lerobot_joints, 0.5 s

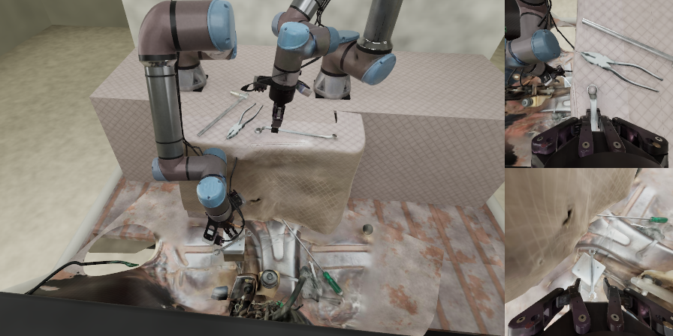R joints 98 -27 97 -148 -83 59, 533 -62 203, -21 8 -97, 76 64 -11, 49. L joints 40 -90 139 -143 -94 -140, 331 80 529, 0 -10 -99, -100 0 0, 15. Camera 1117 82 1113, -71 -7 -70, -10 100 0
{"right_j1.pos": 98.1, "right_j2.pos": -27.3, "right_j3.pos": 96.6, "right_j4.pos": -147.8, "right_j5.pos": -83.3, "right_j6.pos": 58.7, "right_grip.pos": 56, "left_j1.pos": 39.7, "left_j2.pos": -90.0, "left_j3.pos": 138.6, "left_j4.pos": -143.2, "left_j5.pos": -94.3, "left_j6.pos": -139.8, "left_grip.pos": 17}

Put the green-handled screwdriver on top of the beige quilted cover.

{"right_j1.pos": 98.1, "right_j2.pos": -27.3, "right_j3.pos": 96.6, "right_j4.pos": -147.8, "right_j5.pos": -83.3, "right_j6.pos": 58.7, "right_grip.pos": 57, "left_j1.pos": 42.9, "left_j2.pos": -90.3, "left_j3.pos": 136.1, "left_j4.pos": -140.6, "left_j5.pos": -94.9, "left_j6.pos": -135.7, "left_grip.pos": 52}
